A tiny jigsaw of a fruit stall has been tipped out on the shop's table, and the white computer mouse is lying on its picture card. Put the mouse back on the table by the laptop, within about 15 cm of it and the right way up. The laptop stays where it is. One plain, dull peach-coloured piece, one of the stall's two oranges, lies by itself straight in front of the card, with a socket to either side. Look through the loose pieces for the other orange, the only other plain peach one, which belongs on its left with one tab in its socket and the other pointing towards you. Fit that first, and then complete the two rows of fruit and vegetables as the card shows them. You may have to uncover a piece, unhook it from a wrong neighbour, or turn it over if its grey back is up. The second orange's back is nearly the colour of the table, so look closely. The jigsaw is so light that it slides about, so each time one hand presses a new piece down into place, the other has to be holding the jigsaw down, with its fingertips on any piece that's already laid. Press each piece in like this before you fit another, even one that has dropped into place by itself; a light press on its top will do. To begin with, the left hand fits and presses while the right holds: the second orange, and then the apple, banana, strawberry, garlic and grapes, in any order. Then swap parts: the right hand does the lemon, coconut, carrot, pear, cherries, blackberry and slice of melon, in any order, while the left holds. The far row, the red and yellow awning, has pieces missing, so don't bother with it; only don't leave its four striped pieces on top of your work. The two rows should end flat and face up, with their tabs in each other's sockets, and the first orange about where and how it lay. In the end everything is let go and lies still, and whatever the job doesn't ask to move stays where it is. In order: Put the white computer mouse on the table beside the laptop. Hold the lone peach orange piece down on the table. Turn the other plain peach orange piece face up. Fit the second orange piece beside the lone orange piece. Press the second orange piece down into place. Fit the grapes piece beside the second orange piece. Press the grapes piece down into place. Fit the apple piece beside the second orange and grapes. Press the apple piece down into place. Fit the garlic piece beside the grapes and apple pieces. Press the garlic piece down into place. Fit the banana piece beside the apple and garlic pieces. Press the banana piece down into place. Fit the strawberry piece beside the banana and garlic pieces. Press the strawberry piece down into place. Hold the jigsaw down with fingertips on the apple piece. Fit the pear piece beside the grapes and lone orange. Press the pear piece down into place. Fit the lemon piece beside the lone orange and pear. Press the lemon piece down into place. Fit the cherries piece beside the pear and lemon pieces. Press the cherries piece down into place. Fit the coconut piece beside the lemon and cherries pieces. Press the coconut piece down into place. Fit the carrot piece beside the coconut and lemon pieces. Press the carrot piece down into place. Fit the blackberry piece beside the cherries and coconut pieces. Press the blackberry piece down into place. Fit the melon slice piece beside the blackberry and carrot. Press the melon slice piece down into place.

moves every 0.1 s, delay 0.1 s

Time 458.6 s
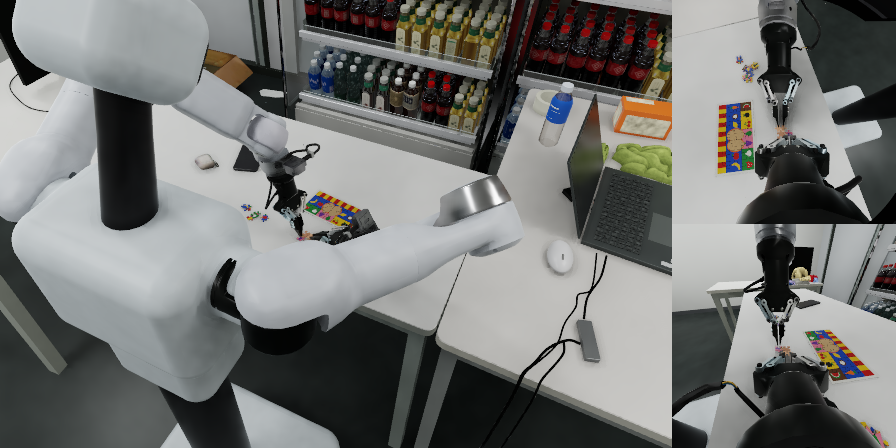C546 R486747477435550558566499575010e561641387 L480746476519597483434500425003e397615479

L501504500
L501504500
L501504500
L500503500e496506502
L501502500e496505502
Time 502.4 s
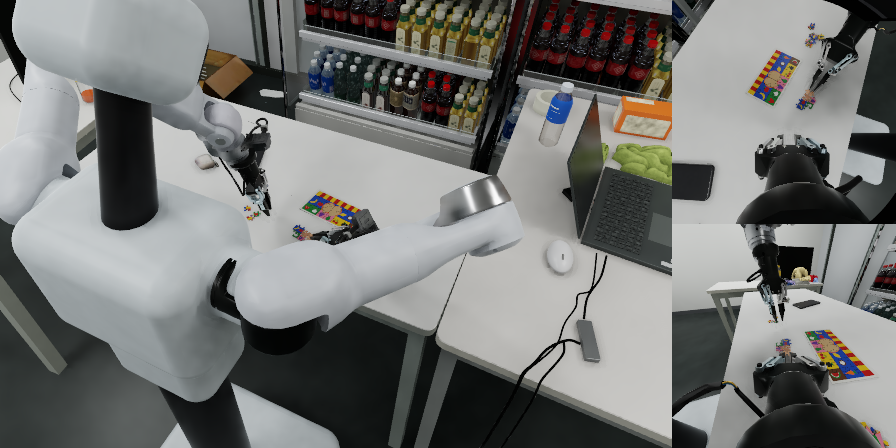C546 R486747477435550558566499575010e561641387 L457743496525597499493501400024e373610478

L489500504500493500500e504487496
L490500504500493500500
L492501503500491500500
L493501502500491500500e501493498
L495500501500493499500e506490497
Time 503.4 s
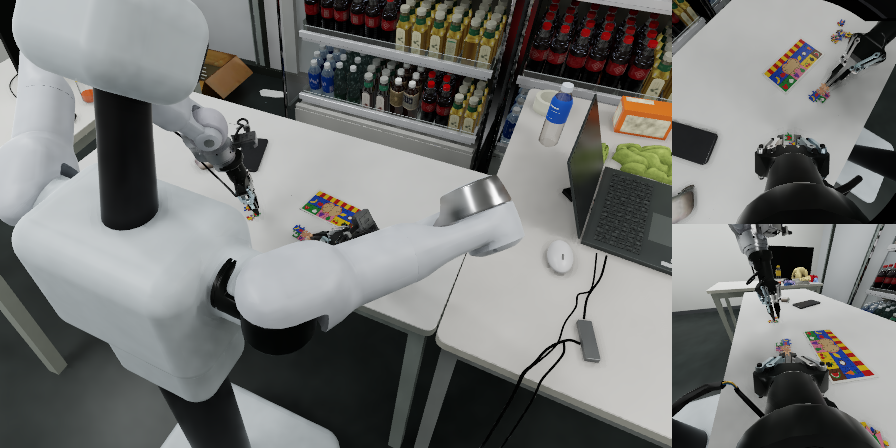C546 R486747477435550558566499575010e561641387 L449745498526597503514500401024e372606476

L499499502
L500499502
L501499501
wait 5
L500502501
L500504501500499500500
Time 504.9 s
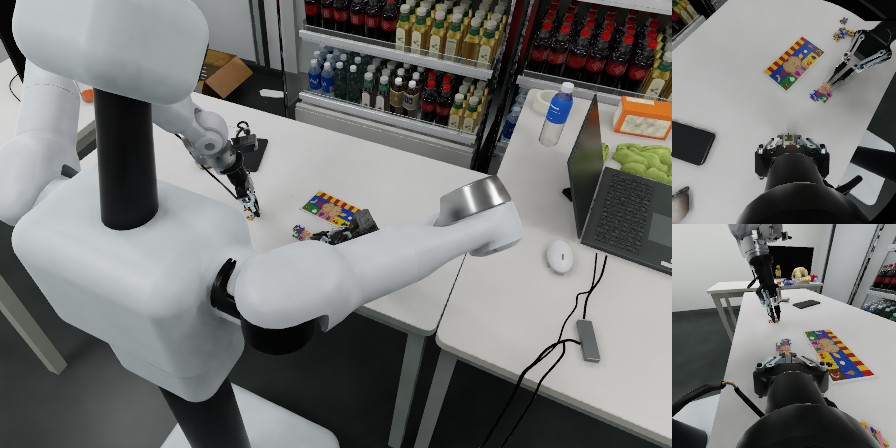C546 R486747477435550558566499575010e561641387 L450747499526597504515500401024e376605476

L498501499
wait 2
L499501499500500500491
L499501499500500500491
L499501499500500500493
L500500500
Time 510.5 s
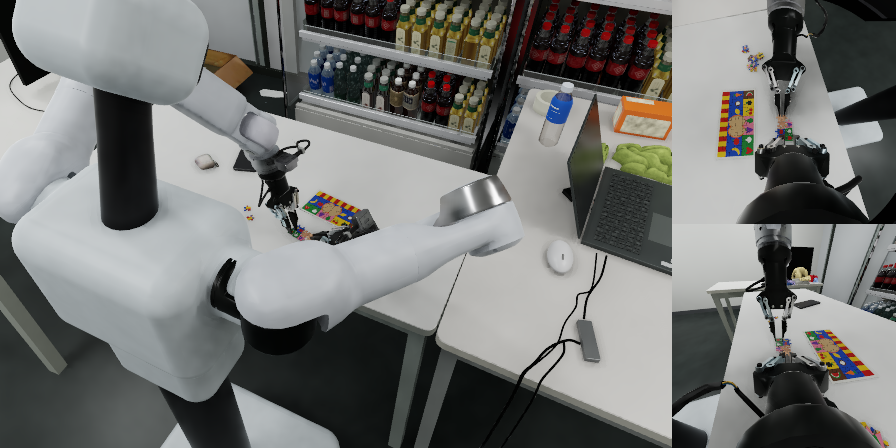C546 R486747477435550558566499575010e561641387 L475747480520597484439500421019e398611478

hold
hold
hold
L500496500
L500493500
L498496502500500500485
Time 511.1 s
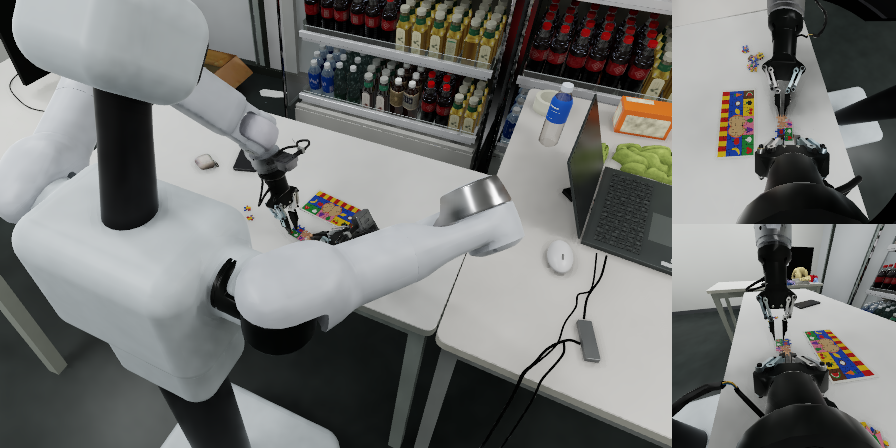C546 R486747477435550558566499575010e561641387 L475746480520597484439500421021e397610478

L496501503500500500485
L497503502500500500490e493506503
L499503501e493507503
L502502499
L502502499
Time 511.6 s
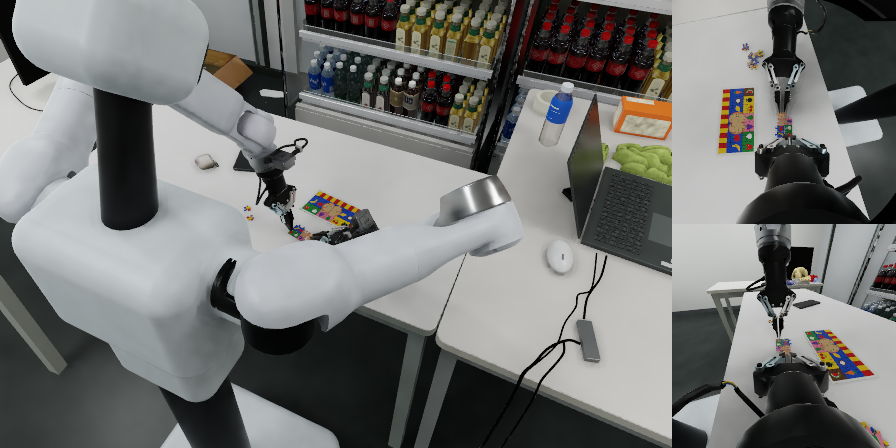C546 R486747477435550558566499575010e561641387 L473747481520597484439500421004e395611478

L501504499
L501504499
L500503499
L500502499
hold
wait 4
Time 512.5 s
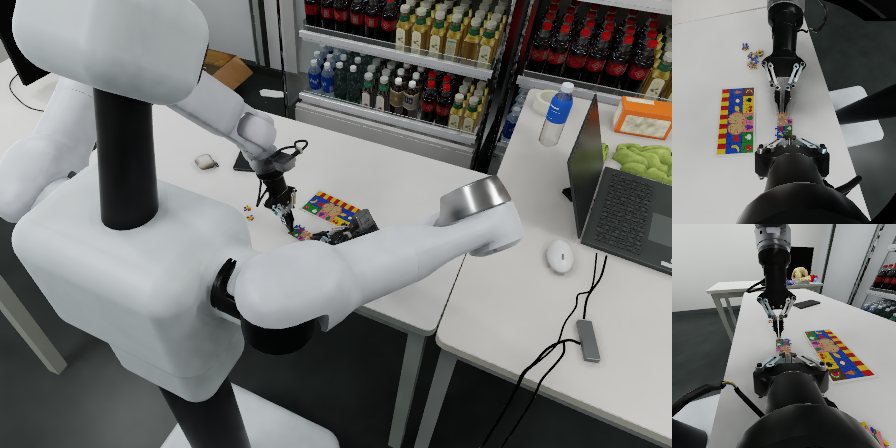C546 R486747477435550558566499575010e561641387 L473748481521597485439500421003e395612479

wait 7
R500496502 L504495502500500499500
R500492503 L507489506501500498500
R500489503 L507488505497499493506
R499485503 L506490503492499487507
R505488502501497495514 L502495502489499486505
R510491501501493488514 L502497501489499486500
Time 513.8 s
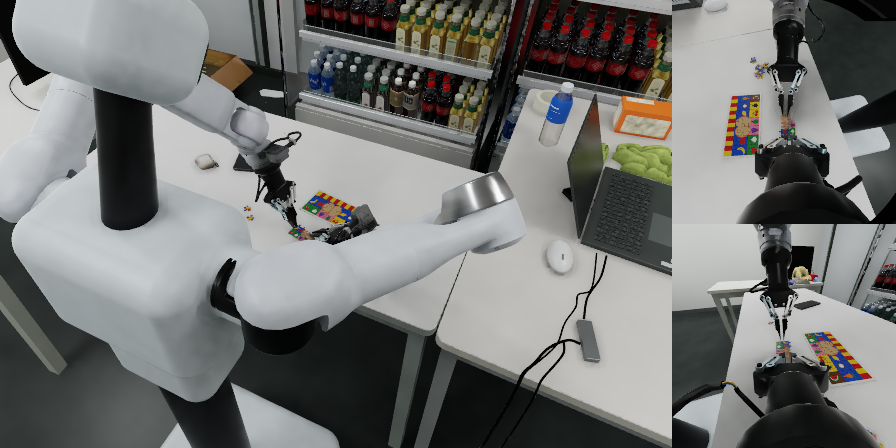C546 R486744477435552556565499576012e561638386 L476744482533592478439502421008e388615480

R516491502501490486509 L506495502490499486500e472528505
R517491501500489486500 L505496503489499486500e475530504
R522493502500490486500e498480500 L507496502489499486500
R522493502500489486500e498483500 L507498504489498486500
R522493504501489487500 L507499503489499486500
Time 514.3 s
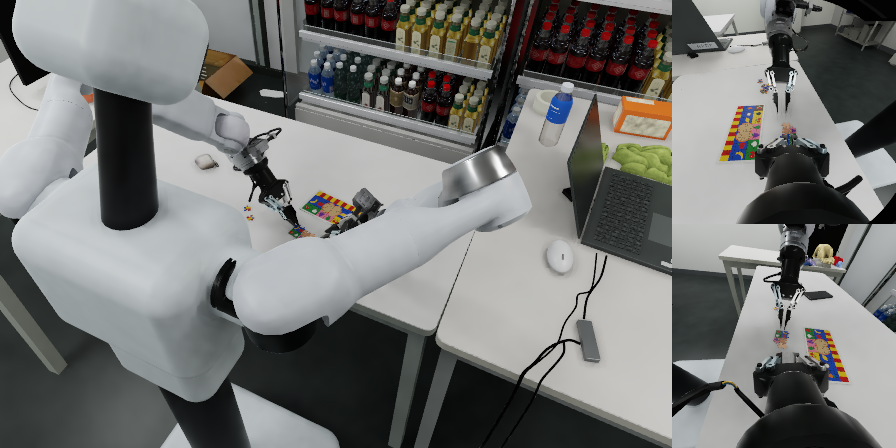C546 R495743475442568544548486586023e559627388 L478742481554574461440501420008e377629482

R522493505501488488500 L505502504490499486500
R521496502499488488500 L504502504490499487500
R522496502499488488500 L502502504489499487500
R522495502499487489500 L502502505494499492500e493528497
R523496502499486489500 L501502505e493515498
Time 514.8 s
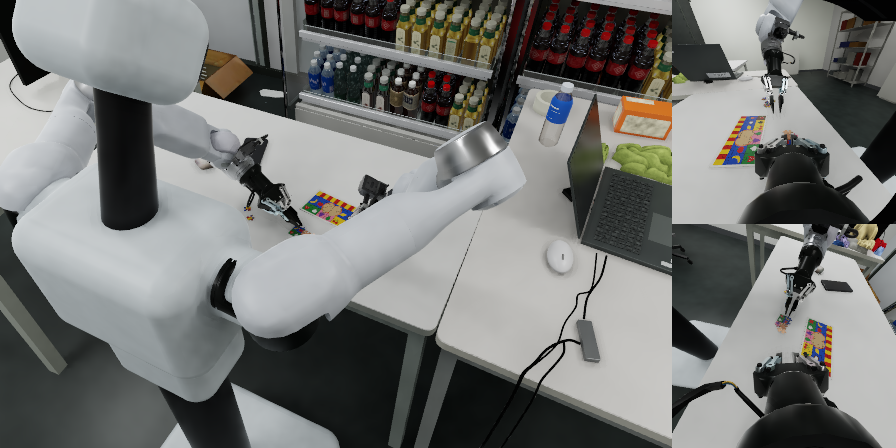C546 R506743474450581529524480595023e556620392 L480743481569551449441500419008e375644482

R522496503499486489500 L504497503
R521496503498486490500 L502499502
R522497502497486491500e491499511 L500501501
R523498502497485491500e492502511
R520498504498485492500 L502499500
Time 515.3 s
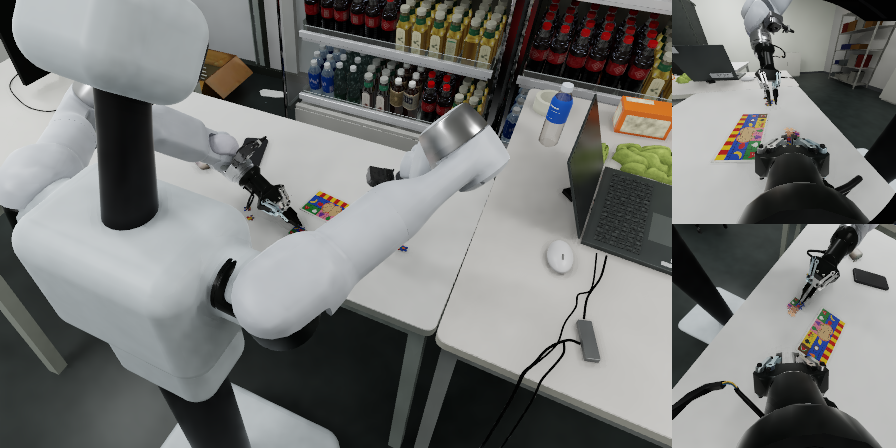C546 R518743472461591512495485599023e550616398 L480744482570550450442500419008e373648482

R517498504497486493500 L502498500
R511498503498492496500 L502498500e496505499
R511499503499493497500 L501499500e495505499
R512500500498490497500
R511500501497491496500
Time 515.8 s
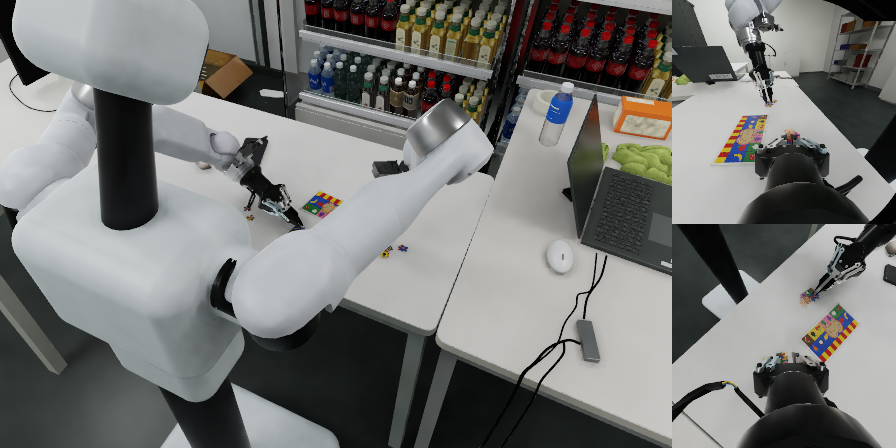C546 R525743472469595500474491596023e546618403 L481743482570550449441500419008e373649482

R508500502498494497500
R506500502498493498500e501511502
R507501500497490497500e501515503
R502499503498490498500
R502499504499494499500
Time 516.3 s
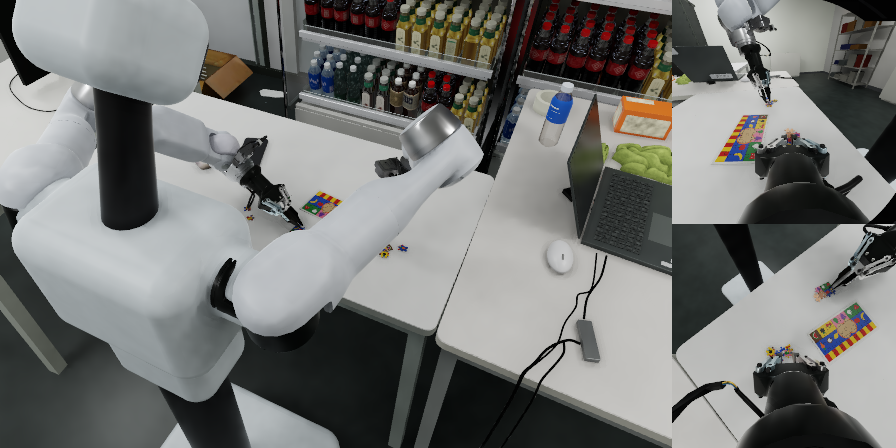C546 R530744471476597490459499591023e544623406 L480743482570550449441500419008e372649481

R500499504
R500501502e507510496 Le495504499
R498501502e508511494 Le495505499
R496500503
R498498503
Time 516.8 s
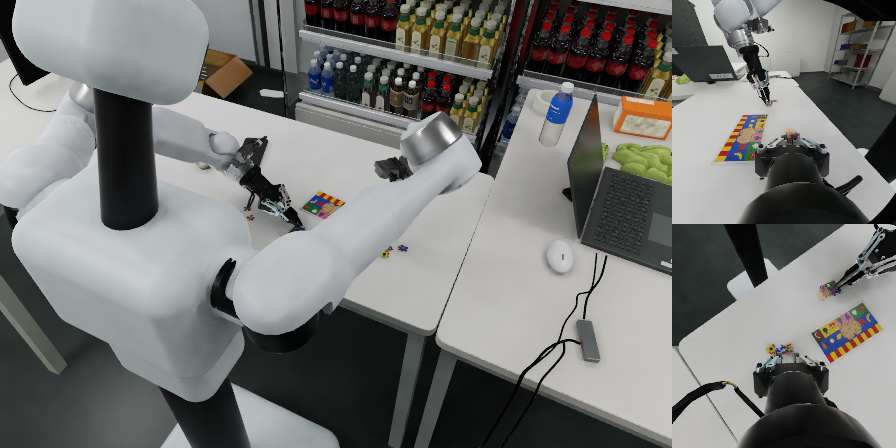C546 R531746472477597488456500590023e545626407 L480744482570550449441500419008e371651481

R499497502
R499498502
R499498501
hold
hold
hold
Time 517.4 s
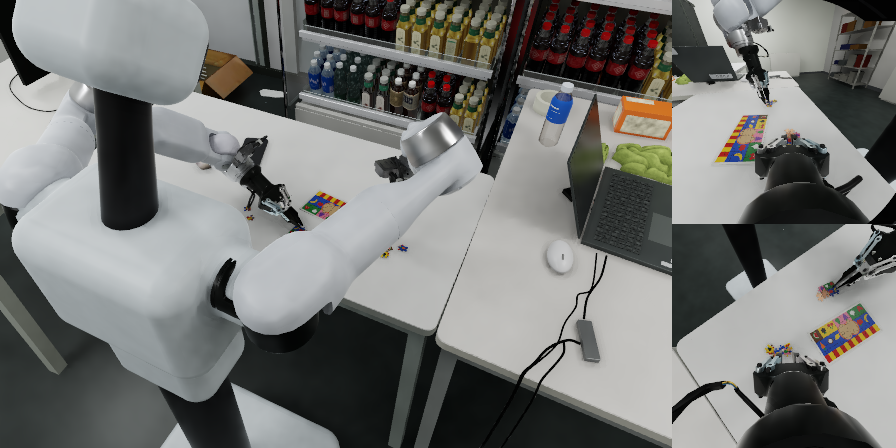C546 R531745472476597489456500590023e545627407 L480743482570550449441500419008e371651481

hold
R500501501 L500503500
R500502502500501500500 L499506500
R500503502 L499508500
R499503501 L501505499
R498503501e505508497 L501503499
R498504501e505510496 L501502499
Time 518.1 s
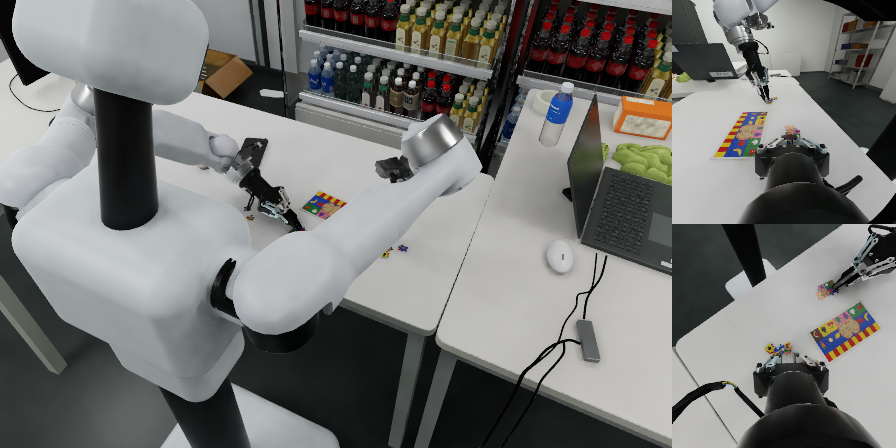C546 R531746472477597489456500590023e545628407 L480746483570550450442500419008e372652481

R498505501 L501503499
R500504501 L501503499
R500503501 L501502499e499507499
R500502500 L501502499e498506499
hold
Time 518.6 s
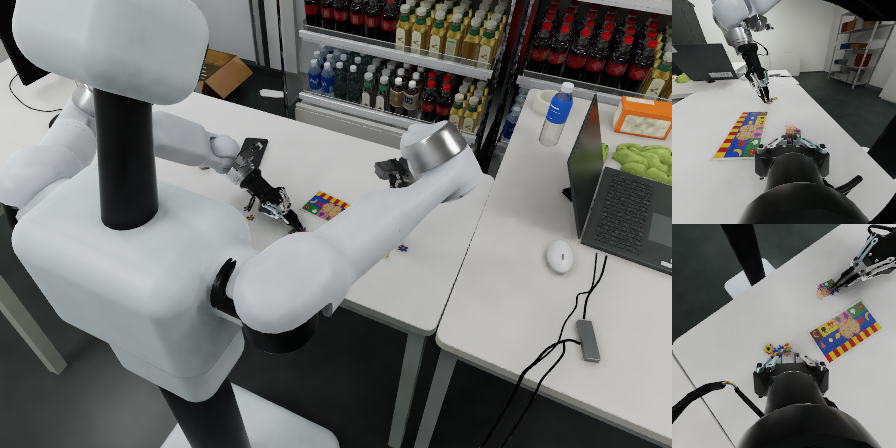C546 R531747473476597489457500590023e546630406 L480746483570550449441501419008e372654481

hold
L499502499
hold
hold
L500501500
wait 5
R500501500500501500493
R500501500500501500493
R500501500500501500494
R499501499
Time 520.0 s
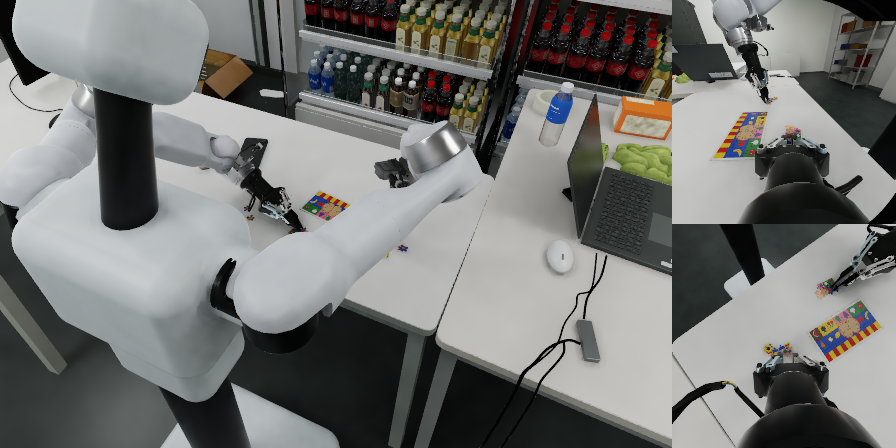C546 R531747473477597489457500590018e546630406 L480747483570550449441501419008e372654481

hold
hold
hold
R499496499
R499492500
R487489500502505500500
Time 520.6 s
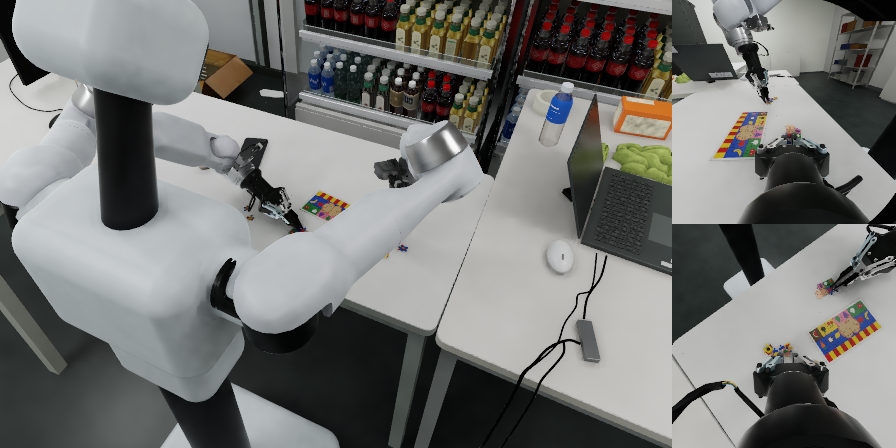C546 R530747473476597489458500591017e547629405 L480747483570550449441501419008e372654481

R476487502505510499500
R465490499504508499500
R461493497503507500500e507491491
R460495498503507500500e506496492
R475495499502503501500
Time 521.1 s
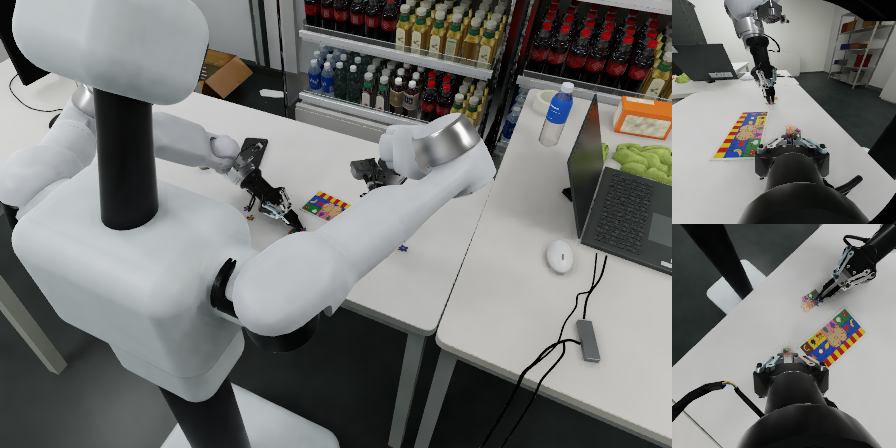C546 R517744473478598499472495596017e549624401 L480747483570550449441501419008e372654481

R490496499496520501500
R501496501491542500500
R501497500490548500500
R498497500490547501500
R482498499495529501500e508509492
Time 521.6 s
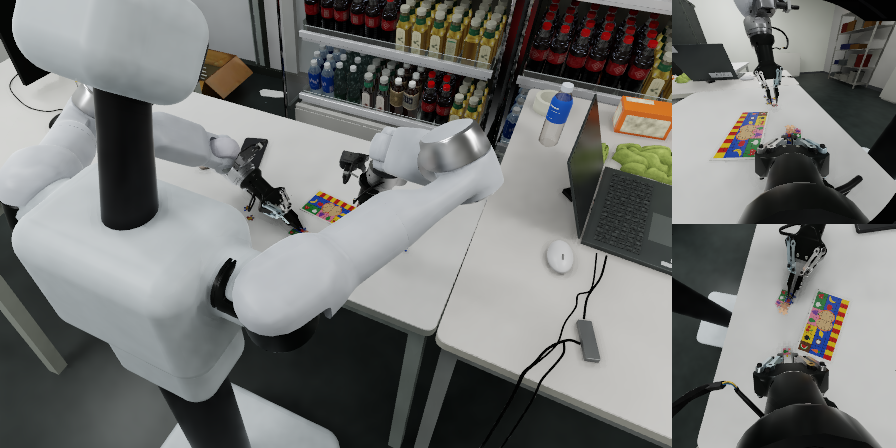C546 R514744473479598501531506595017e552625398 L480747483570550449441501419008e372654481

R468498500501512501500e504506496
R457498499504507502500
R475498498502504501500
R474499497501503501500e496494505
R472499501503506501500e494493507
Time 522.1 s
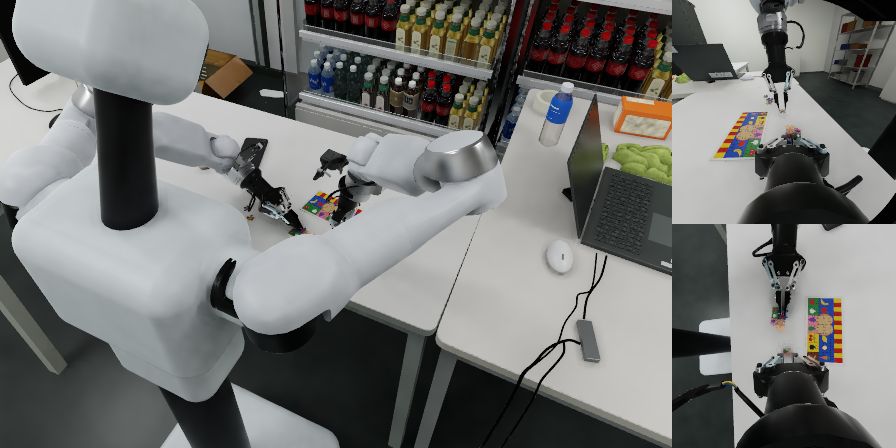C546 R501744473479597507553505585017e554628397 L480747483570550449441501419008e372654481

R469500498503505500500
R476501497502504500500
R478500498502504501500e492491508
R483500499502505501500e493490507
R489500499502504500500
